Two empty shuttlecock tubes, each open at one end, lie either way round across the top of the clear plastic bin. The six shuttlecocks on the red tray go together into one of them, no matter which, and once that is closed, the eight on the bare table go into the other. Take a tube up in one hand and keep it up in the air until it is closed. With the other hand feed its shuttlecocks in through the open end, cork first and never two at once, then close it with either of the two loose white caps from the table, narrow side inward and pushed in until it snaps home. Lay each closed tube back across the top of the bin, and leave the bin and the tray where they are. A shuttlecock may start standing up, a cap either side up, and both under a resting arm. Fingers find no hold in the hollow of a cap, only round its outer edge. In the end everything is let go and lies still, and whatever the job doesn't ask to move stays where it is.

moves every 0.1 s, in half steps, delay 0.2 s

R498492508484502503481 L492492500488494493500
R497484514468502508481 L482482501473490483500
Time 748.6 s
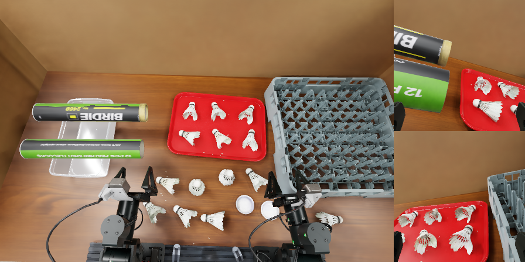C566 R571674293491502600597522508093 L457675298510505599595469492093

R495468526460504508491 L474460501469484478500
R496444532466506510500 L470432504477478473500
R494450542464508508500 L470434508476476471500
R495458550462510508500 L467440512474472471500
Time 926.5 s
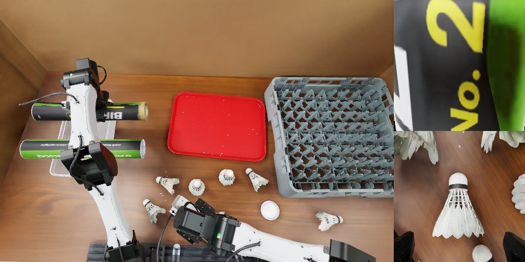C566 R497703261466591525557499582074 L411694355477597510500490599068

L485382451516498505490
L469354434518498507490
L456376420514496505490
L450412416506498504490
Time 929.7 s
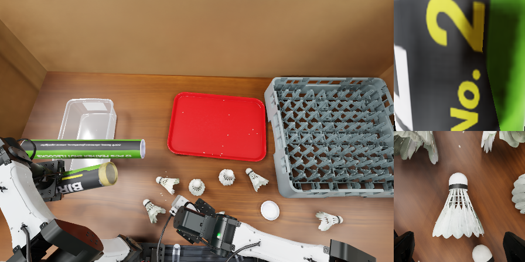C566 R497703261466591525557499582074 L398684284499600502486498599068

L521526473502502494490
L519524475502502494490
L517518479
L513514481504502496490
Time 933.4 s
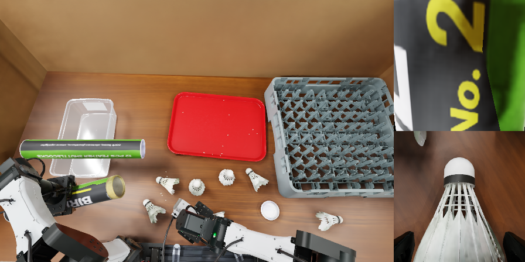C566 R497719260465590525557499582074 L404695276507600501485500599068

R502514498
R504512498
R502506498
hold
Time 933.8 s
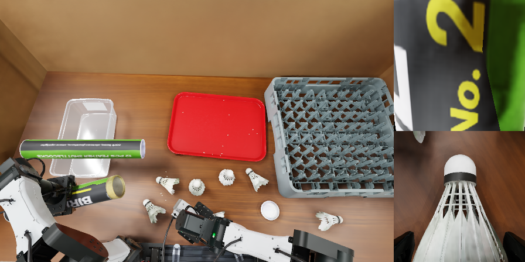C566 R497721260466591525557499582074 L404695276507600501485500599068

hold
hold
R500500502502502500463
R500498502502502500463
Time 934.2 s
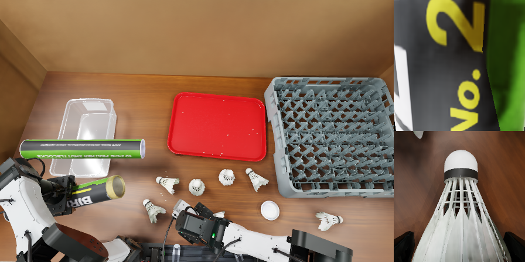C566 R497721260466591524557499582074 L404695276507600501485500599068

R500498502500500500483
hold
hold
hold
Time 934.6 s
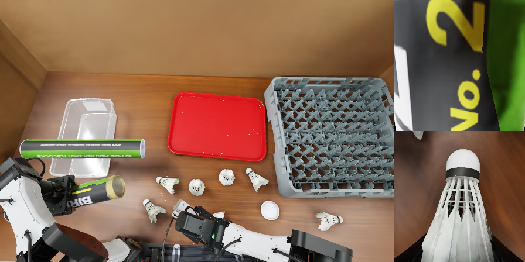C566 R497721260466591525558499582041 L404695276507600501485500599068

R492452504502498502506
R484408509502498504500
R457372522506486506500
R424352536513476511500
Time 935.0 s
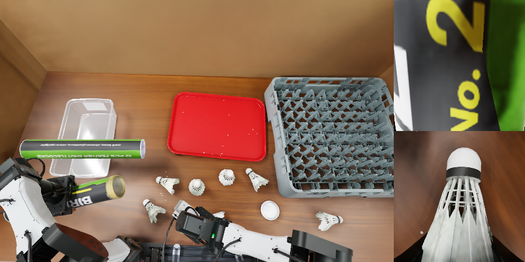C566 R501720258473593523558497582041 L404695276507600501485500599068

R435390529511476511500
R463436520507484510500
R487470511502492506500
R488474509502496506500
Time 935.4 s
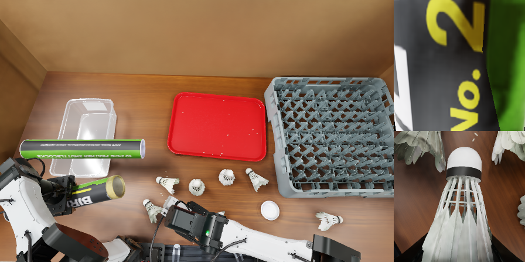C566 R492705262468592524550494586040 L404695276507600501485500599068

R486474509502498506500
R488474509502498506500
R488476509500498506500
R492482504
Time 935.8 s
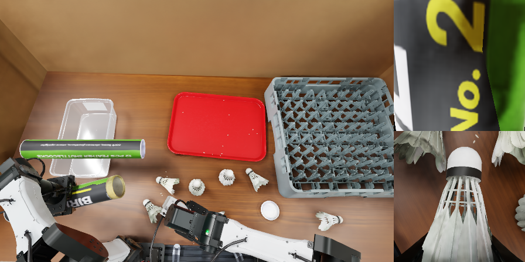C566 R492704262468592524549494587040 L404695276507600501485500599068

R494486502
R496490500
R498492500
R500494500
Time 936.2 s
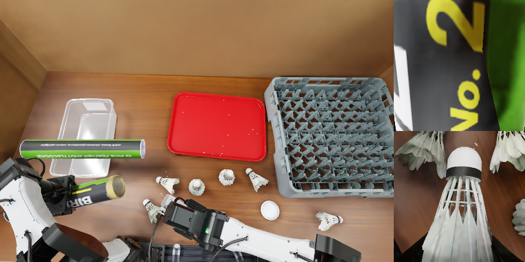C566 R491702263467591524548495588040 L404695276507600501485500599068

hold
hold
hold
hold
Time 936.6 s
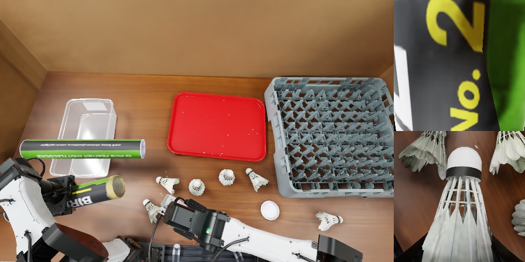C566 R491701263466591524548495588040 L404695276507600501485500599068

R475464515504486502500
R450426531508472506500
R430398544514460509500
R434404543516452505500
R446426539518448499500
R452434539520446499500
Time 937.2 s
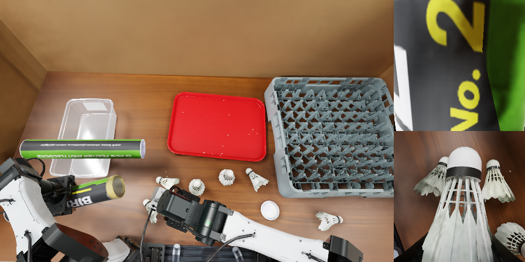C566 R484685269457587525538493592040 L404695276507600501485500599068

R456444538522446499500
R456450538524446499500
R458466538524446499500
R460478538526446499500
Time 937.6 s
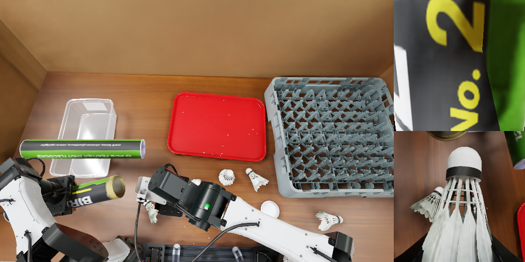C566 R477668277448582524516482597040 L404695276507600501485500599068

R462492538526448499500
R462498538526448499500
R462502538526448501500
R460500540528448503500
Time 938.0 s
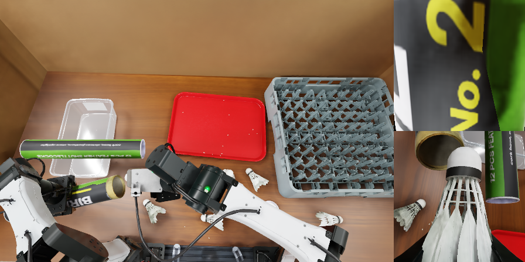C566 R472659285440577523495468594040 L404695276507600501485500599068

R467510526518462501500
R476520509510474497500
R482528497502484496500
R484530499498490496500
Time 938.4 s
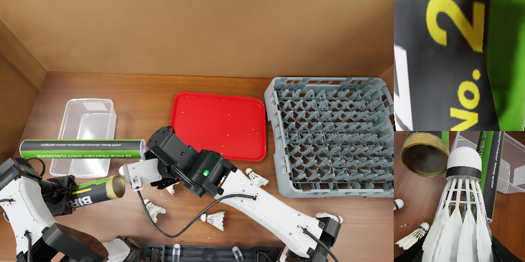C566 R468655292433572520476454586040 L404695276507600501485500599068

R484530499496494496500
R486532501496496496500
R490528501496498496500
R494516500
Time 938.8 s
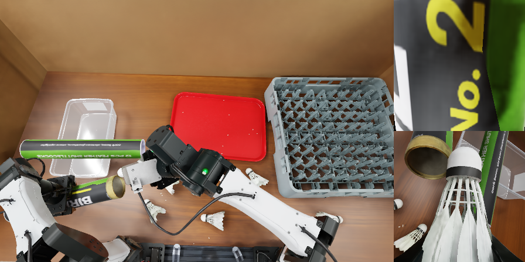C566 R467657291433572518473454585040 L404695276507600501485500599068

R498508498
R498504498
R498504498
R500504498
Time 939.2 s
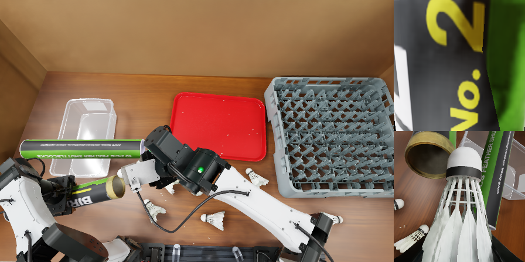C566 R466658292433573517472455585040 L404695276507600501485500599068

R500504498
R500504498
R500504498
R500504500
R500504500
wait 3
R502520492505508488500
R501536484513514475500
R503552480518520465500
R503560480520524459500
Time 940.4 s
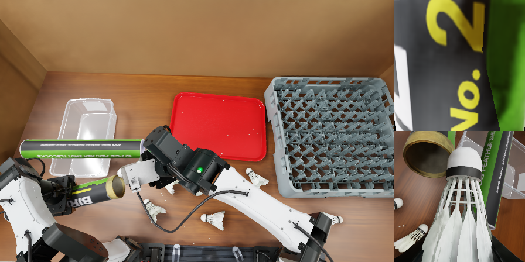C566 R466659291435574518472454584040 L404695276507600501485500599068

R507556490524528459500
R508546498526530463500
R480528501527528473500
R458516504523524483500
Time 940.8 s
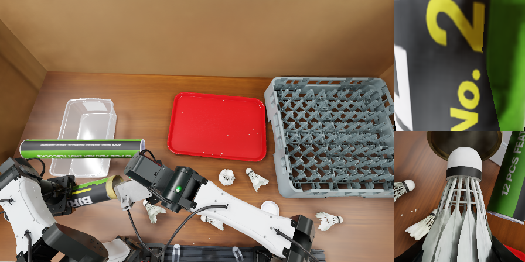C566 R466671285455585527466455583040 L404695276507600501485500599068

R452508506518518491500
R458504506514514495500
R462494506510512501500
R464490502508508504500
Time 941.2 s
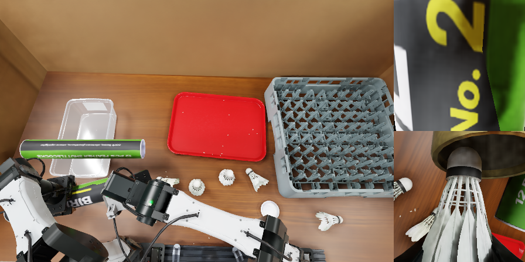C566 R459678283468587538467453582040 L404695276507600501485500599068

R470492500506506502500
R474492497504506502500
R478492499504506502500
R480492497504504502500
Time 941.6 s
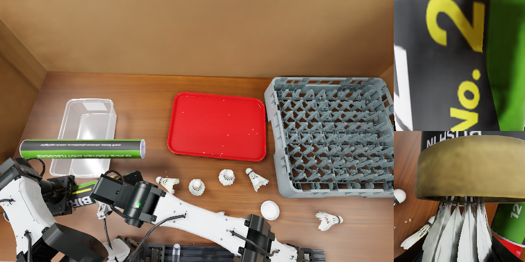C566 R453679284469586539468451582040 L404695276507600501485500599068

R482492497504504502500
R482492497504504502500
R484492497504504502500
R488490497504504502500
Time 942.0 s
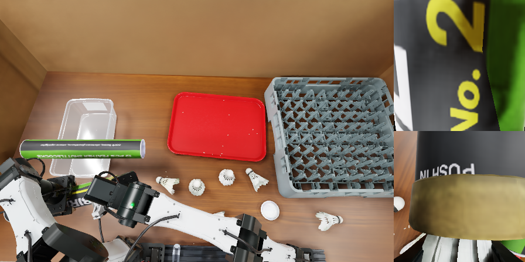C566 R450680283469586540469451582040 L404695276507600501485500599068

R494490498504504502500
R498488498504504502500
R498488498
R498488498
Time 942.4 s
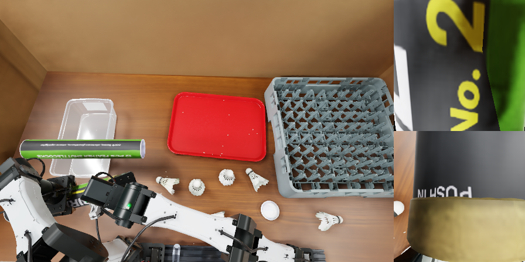C566 R449680283469586540469451582040 L404695276507600501485500599068

R498488498
R500492498
hold
hold
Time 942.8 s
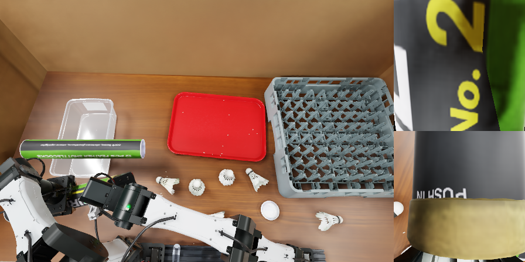C566 R449679283469586541470450582040 L404695276507600501485500599068

hold
R500498500500500500540
R500498500500498500540
R500498500500498500523
